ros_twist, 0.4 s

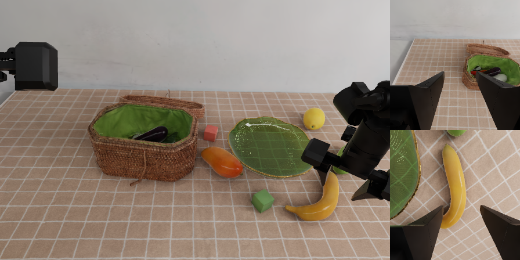R 312 -303 73, 4 -6 -100, -63 -78 2, 57. L 358 308 312, 78 2 -63, 2 -100 -1, 50. Camera -4 34 511, 76 -3 -65, -2 -100 3

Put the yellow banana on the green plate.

right_twist: {linear: {x: 0.005, y: -0.002, z: -0.098}, angular: {x: 0.02, y: -0.01, z: 0.00}}
right_gripper: {position: 0.057}
left_twist: {linear: {x: 0.000, y: 0.000, z: 0.000}, angular: {x: 0.00, y: 0.00, z: 0.00}}
left_gripper: {position: 0.051}
